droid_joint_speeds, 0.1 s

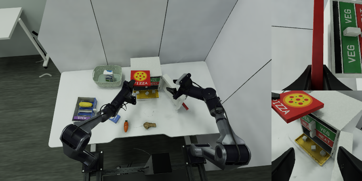R joints -3 72 -52 60 45 -80, 336 -184 279, 61 60 -51, 70 -72 0, 59. L joints -37 95 -46 -1 -36 87, 392 31 244, 82 -56 -12, -14 1 -99, 12. Camera -99 32 1038, 48 -1 -88, -7 -100 -2

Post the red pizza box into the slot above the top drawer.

[0.00, 0.00, 0.00, 0.00, 0.00, 0.00, 0.40, -0.23, 0.09, -0.14, 0.57, 0.45, -0.87, 1.00]
